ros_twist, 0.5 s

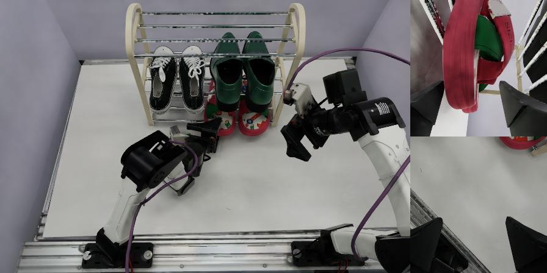R 245 -196 255, 34 47 -82, 79 -61 -3, 87. L 408 8 62, 96 -26 -10, 10 -2 99, 72. Camera -144 44 952, 50 0 -87, -1 -100 -1

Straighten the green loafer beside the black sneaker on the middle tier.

right_twist: {linear: {x: 0.000, y: 0.000, z: 0.000}, angular: {x: 0.00, y: 0.00, z: 0.00}}
right_gripper: {position: 0.088}
left_twist: {linear: {x: -0.109, y: 0.019, z: 0.058}, angular: {x: -0.02, y: -0.02, z: -0.06}}
left_gripper: {position: 0.073}
